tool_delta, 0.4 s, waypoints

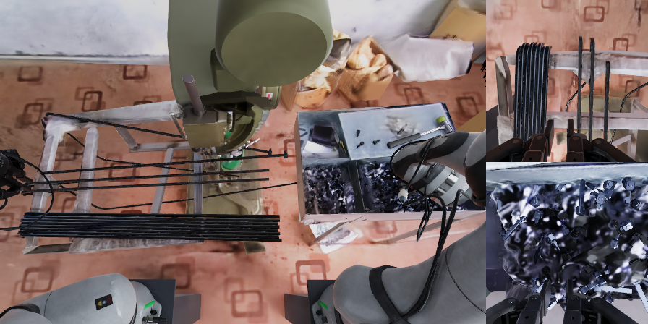R 558 997 299, 0 100 -1, 100 0 0, 22. L -588 786 260, 1 100 0, -6 0 100, 19. Camera 1130, 0 92 38, 100 0 0

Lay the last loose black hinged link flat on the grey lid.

R498497501500501500499 L500500500500500500499
